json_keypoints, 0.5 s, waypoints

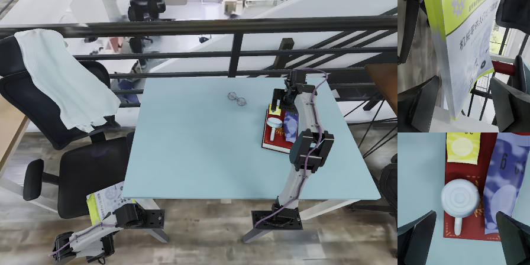R 474 -367 173, 50 -10 -86, -19 -98 1, 82. L 62 555 -301, 86 43 -28, 25 14 96, 70. Camera -181 30 974, 55 1 -84, 1 -100 -1
{"right": {"points": [413.6, -354.8, 275.7, 483.6, -317.2, 172.3, 464.6, -417.4, 173.3]}, "left": {"points": [-40.5, 503.0, -266.8, 73.4, 561.0, -257.4, 51.3, 548.5, -343.8]}}

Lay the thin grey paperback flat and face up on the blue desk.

{"right": {"points": [340.0, -349.9, 319.9, 410.6, -308.1, 218.4, 396.0, -409.6, 218.3]}, "left": {"points": [-32.9, 510.4, -266.7, 82.9, 564.6, -258.2, 59.7, 553.1, -344.4]}}
